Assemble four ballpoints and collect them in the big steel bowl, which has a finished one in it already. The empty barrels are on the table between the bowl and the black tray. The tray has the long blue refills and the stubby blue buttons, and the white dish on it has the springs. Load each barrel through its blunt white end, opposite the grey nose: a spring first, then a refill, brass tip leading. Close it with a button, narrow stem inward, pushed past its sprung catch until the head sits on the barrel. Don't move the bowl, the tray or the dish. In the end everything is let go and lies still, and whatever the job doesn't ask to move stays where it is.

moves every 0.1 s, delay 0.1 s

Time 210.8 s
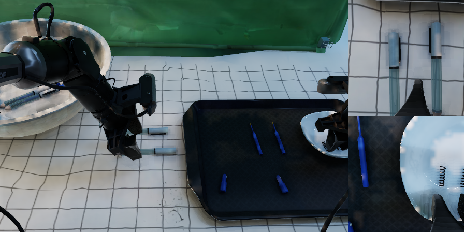C548 R592621338501600507600499506021 L490622338541591501507498400055

hold
R498505506495500500494 L506505502500500500475
R496511512490500500494 L512512504500500500475
R496513516489500500500 L515513504500500500486
R496512515490500499500 L519510504
R496510509494500499500 L514512503
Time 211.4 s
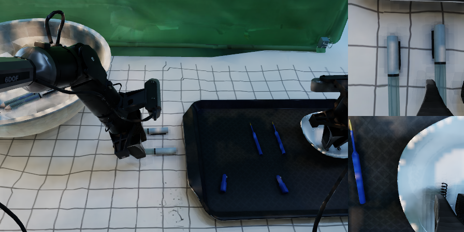C548 R592626343500600498600500506016 L494627338541591500506497400032

R496508504496500499500 L508516503
R497507500 L503514502
R498507500 L501511500
R498505500 L501508498
R498506499 L501507498
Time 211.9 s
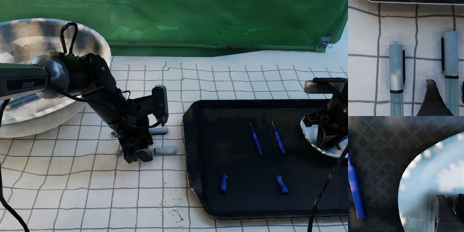C548 R591629344500600496600500505016 L496631340541591501507498400031

R498506498 L500505497
R498506498 L500505497
R498506498499499499485 L500505496499501501469
R498506498499499499485 L499505496499501501469
R500506498 L499505496499500501484
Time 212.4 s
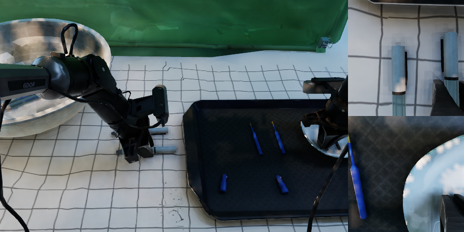C548 R590629344500600496600500506005 L496631340542591502507499400014

R500506498 L499505496499501501487
R500506498 L499505496499501501487
R501505498 L499505496499500501487
R501501499 L498489496
R501497500 L497474496
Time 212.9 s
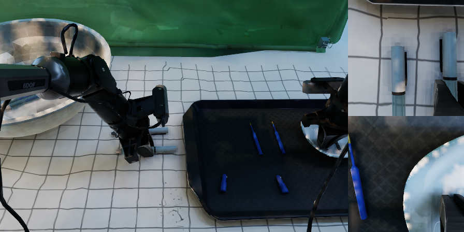C548 R590629345501600496600499506005 L496631340542591502507499400013

R500494500 L497466497
R500494505 L498454501501499497490
R500494512 L501445507503497493490
R500494513 L502449509504497492490
R499497511 L503451511504494487490
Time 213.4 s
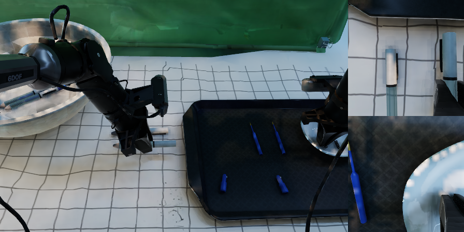C548 R591628347501600495600499506005 L496620338544590500507497400013

R499500508 L505453513504492482490
R499501505 L507452513505491479490
R499503503 L507453512505492479490
R499503502 L507455511505492479490
R499502502 L507455511505492479490
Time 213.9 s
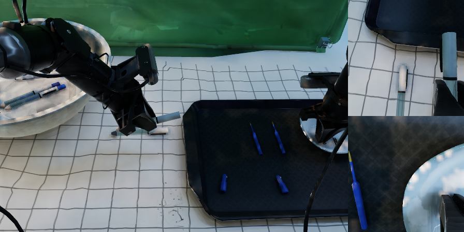C548 R591628349501600495600499506005 L499606342563577509518497402013

R499502502500500500514 L507455511506492478490
R499501502500500500511 L507454511506492478490
R499500500499500501507 L506454512506491478490
R497498498 L506453512506491479490
R498497493 L505454512506492480490
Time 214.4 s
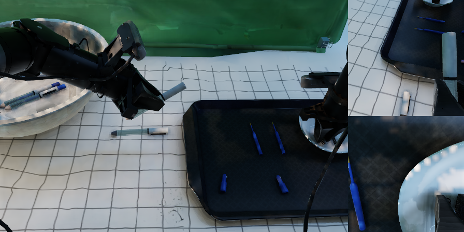C548 R591628349502600495600498506015 L502594345580556520528494404013

R498497490 L504458511506493482490
R498497488 L502462509506493485490
R497497490 L500470506505495490490
R498497491 L499472506505496491490
R498497491 L499473506504497492490
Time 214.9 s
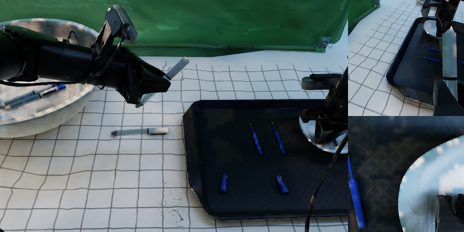C548 R591629347502600497600498506015 L504586348586542528534491406013

R498497491 L499473506504497492490
R498497492 L499474505504497492490
R498497492 L499474504505497492490
R498497492 L499473504505497492490
R498497492 L499474503505498493490
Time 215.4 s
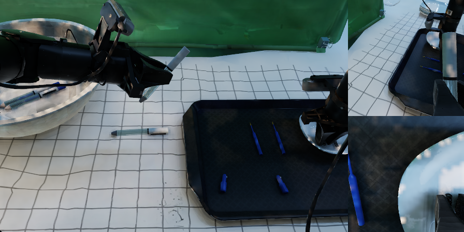C548 R591628346502600497600498506015 L505583349588535532537490408013

R498497493 L498477503504498494490
R498497493 L498480502504499496490
R498497494 L498482501504500497490
R498497494 L498482501504500497490
R498497495 L498482501504500497490
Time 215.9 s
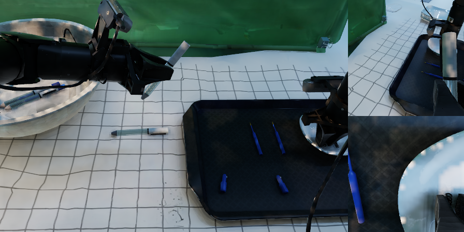C548 R591628345502600496600498506015 L505581350589532533538490408013

R499497496 L498484500503500498490
R499497497 L499488500
R500497499 L500493500
R500497501 L500496501
R501497502
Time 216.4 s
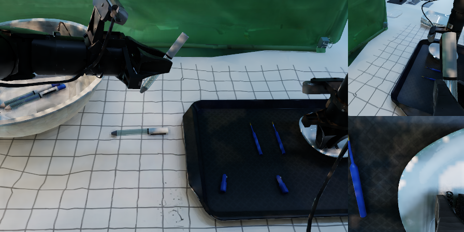C548 R590628344501600494600499506015 L504577350589530534538492408013

R501498503
R501498503
R501498503
R500498503
R500498503
R500498503
R500498503502500499485
R500498502502500499485
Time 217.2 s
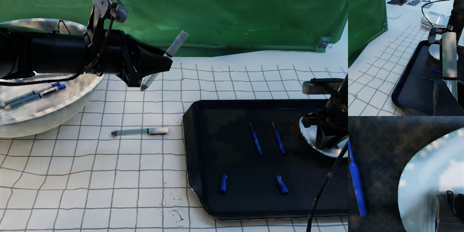C548 R590628344501600494600499506005 L504577350589529534538492408013

R500498502
hold
hold
R500497500
R500493501
R500493504
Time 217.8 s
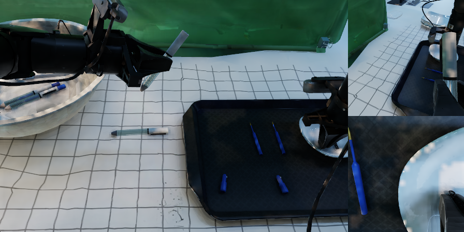C548 R590627344501600495600499506005 L504577350589529534538492408013

R500493508
R500498508
R500504506
R500509502
R500510500
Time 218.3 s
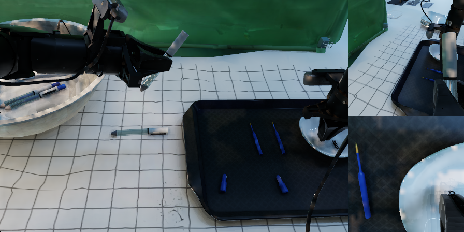C548 R590626347501600497600499506005 L504577350589529534538492408013

R500508500
R500505500
R500504500498500500514
R500504500498500500511
R500503500499500500507
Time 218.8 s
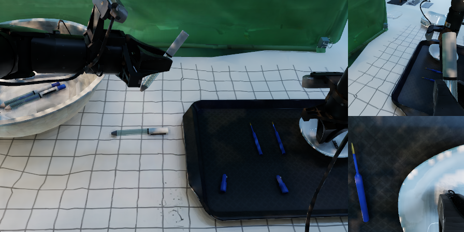C548 R590627347501600496600499506015 L504577350589529534538492408013

R499503500
R500502500
hold
R500499499
R500495498
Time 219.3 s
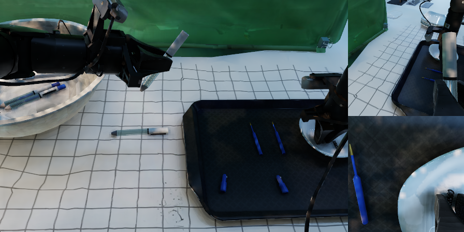C548 R590628347501600495600499506015 L504577350589529534538492408013

R500495495
R500495493
R500495492
R500497494
R500497496
R500497497
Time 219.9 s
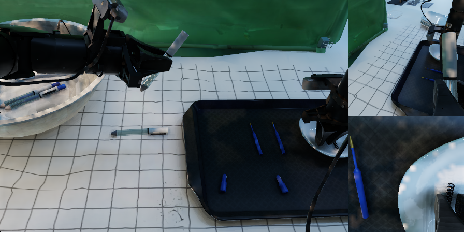C548 R590627345501600495600499506015 L504577350589529534538492408013

R500497498
R500497498
R500498498
R500498499
hold
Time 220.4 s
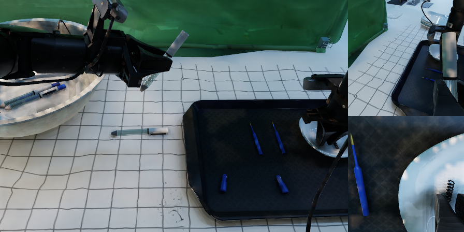C548 R590627345501600495600499506015 L504577350589529534538492408013

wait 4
R500504500
R500509500
R500510500
R500511501
R500509501
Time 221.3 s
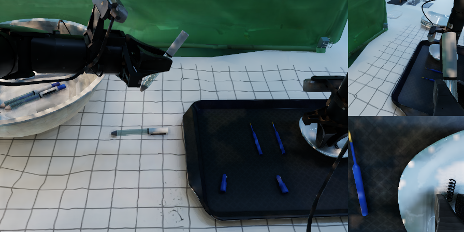C548 R590628344501600495600499506015 L504577350589529534538492408013

R500507501
R500506501499500500485
R500505501499500500485
R500505501
R500505501
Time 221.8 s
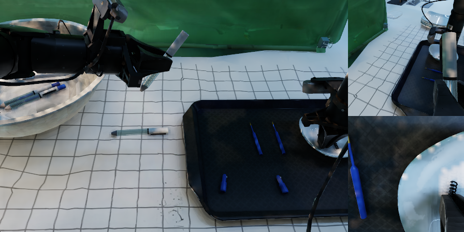C548 R591628345501600495600499506005 L504577350589529534538492408013

R500504501
R498481501505500500496
R496457501510499500496
R482444504517497499496
R469439507522495498496
R474460505516473495496
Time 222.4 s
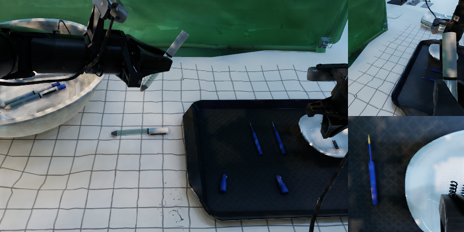C548 R586615346502600509600497508005 L504577350589529534538492408013

R486479503508452491496
R497492501502436487496
R501495499501430485496
R501495499501429485496
R501495500501429485496
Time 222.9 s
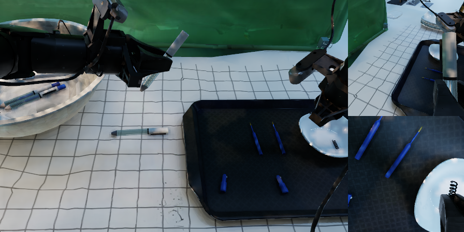C548 R583612347503599516562486577005 L504577350589529534538492408013

R501494500501428486496
R501493501501428486496
R500493500501429486496
R500493501501429486496
R485479504509450488496
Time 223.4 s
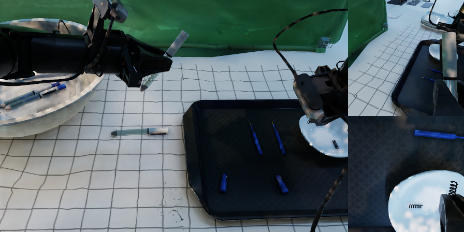C548 R583612347502598517464485592005 L504577350589529534538492408013

R469464507517471491496
R458453509523486495496
R454449509525491496496
R455450508525493497496
R455450508526494497496
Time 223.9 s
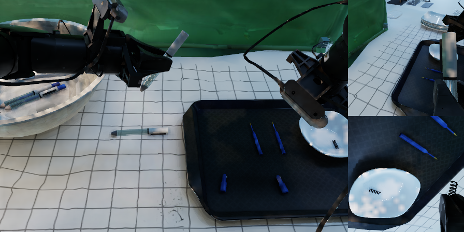C548 R567597351503590543436468570005 L504577350589529534538492408013

R456450508526494498496
R456449508526494498496
R456448508525494498496
R456447508526494498496
R455444509527493499496
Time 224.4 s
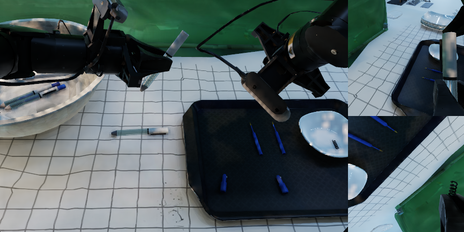C548 R548580354502571570428453550005 L504577350589529534538492408013

R455442509527493499496
R455441509527493499496
R454444509526493499496
R453448508525493499496
R452449507525493499496
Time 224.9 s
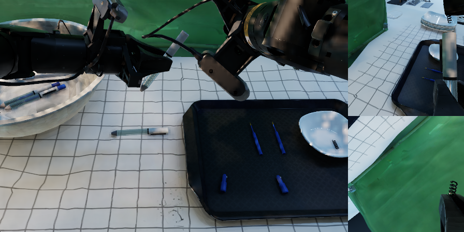C548 R528561357495542591422442522005 L504577350589529534538492408013

R466469503517496500496
R481487499510499500496
R493500497504501501496
R497503497
R499504497
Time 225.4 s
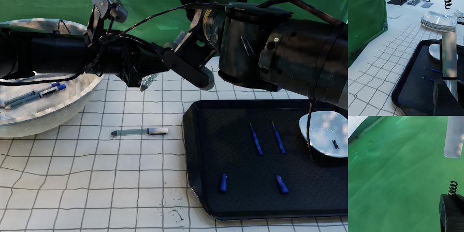C548 R517556358489529595421440509005 L504577350589529534538492408013

R500504497
R500504497
R501504497
R501503497
R502500498
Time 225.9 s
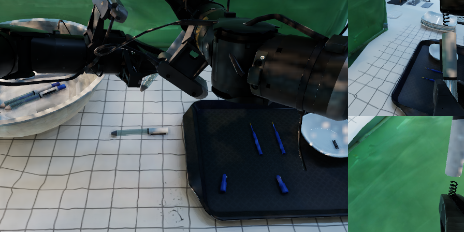C548 R515559357489529595421440509005 L504577350589529534538492408013

R503497498
R504496499
R505495499
R505496499
R505496499
R504496499
R503495499
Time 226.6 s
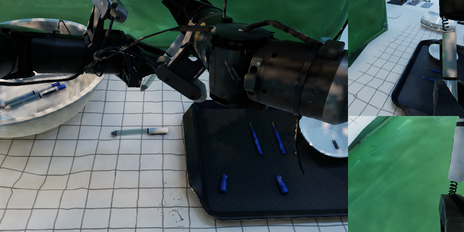C548 R516560357490529595421440510005 L504577350589529534538492408013

R502495499
R501496499
R500497499
hold
hold
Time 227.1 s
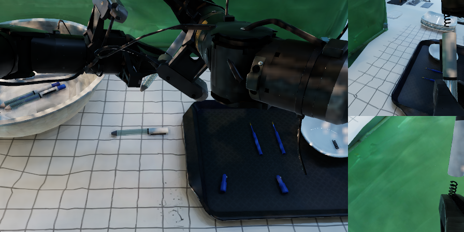C548 R516559356491528596421440510005 L504577350589529534538492408013

hold
R500502499
R499504498
R499503498
R499502499
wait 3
R500503500
R499504500
